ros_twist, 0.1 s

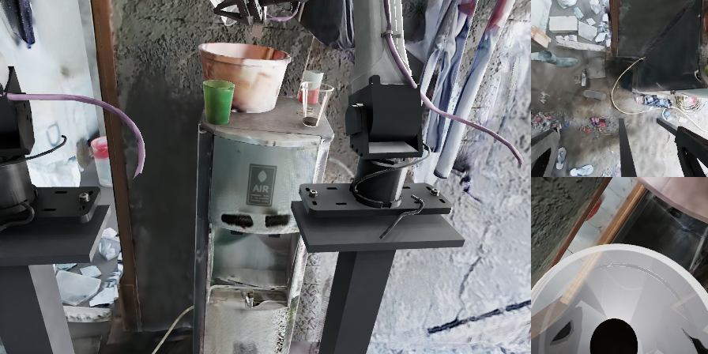R 517 -41 240, 34 91 -24, -80 15 -58, 60. L 277 271 300, 47 -2 -88, 0 -100 2, 90. Camera -412 0 279, 87 -16 -46, -15 -99 7

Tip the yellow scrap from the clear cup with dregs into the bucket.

right_twist: {linear: {x: 0.000, y: 0.000, z: 0.000}, angular: {x: 0.00, y: 0.00, z: 0.00}}
right_gripper: {position: 0.054}
left_twist: {linear: {x: 0.000, y: 0.000, z: 0.000}, angular: {x: 0.00, y: 0.00, z: 0.00}}
left_gripper: {position: 0.090}
